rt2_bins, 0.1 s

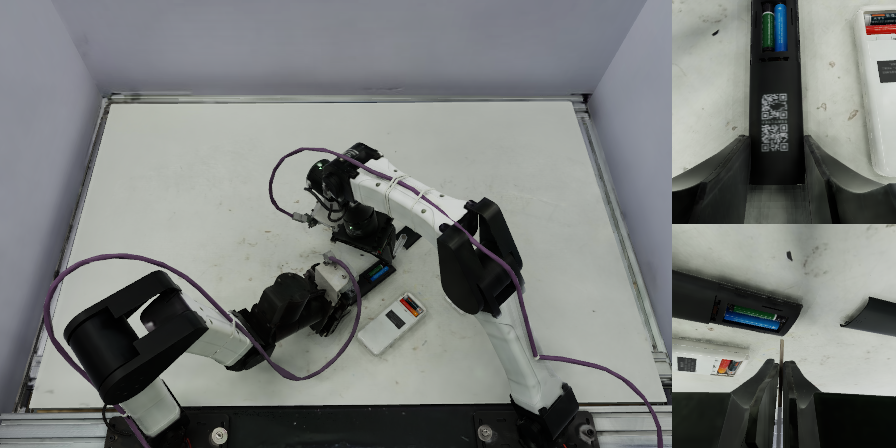R 312 -70 55, -2 -19 -98, 89 -45 7, 2. L 238 17 19, 56 -70 -45, -78 -62 0, 40. Camera -153 26 947, 51 0 -86, -1 -100 0

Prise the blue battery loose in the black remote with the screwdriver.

0 127 128 127 128 128 128 255 128 128 128 128 128 128 199
